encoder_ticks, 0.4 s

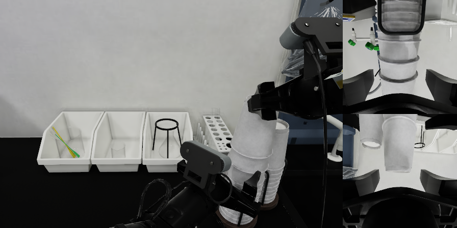R joints 11 87 -86 -1 35 1, 450 -211 334, 85 15 -51, -18 98 -1, 80. L joints -46 129 -88 -1 -34 0, 452 -157 193, 71 -71 -1, 71 71 0, 86. Camera 96 -13 488, 90 -4 -44, -4 -100 2
2171,3043,1072,2041,2446,2062,80,1530,3510,1041,2042,1666,2051,86

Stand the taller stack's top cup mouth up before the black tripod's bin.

2168,3108,1043,2045,2412,2057,79,1531,3574,924,2045,1727,2050,86
